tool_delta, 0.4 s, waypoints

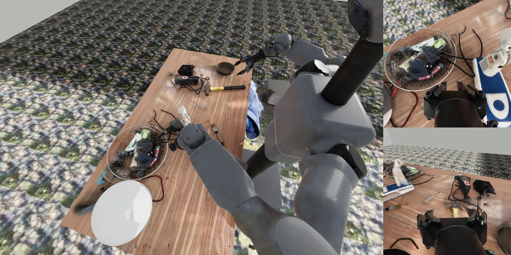R 297 616 856, -81 59 -8, -11 -1 99, 88. L -97 680 324, -35 88 33, 74 4 67, 26. Camera 824, 0 84 54, 100 0 0

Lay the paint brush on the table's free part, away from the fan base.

L495619512490493514501
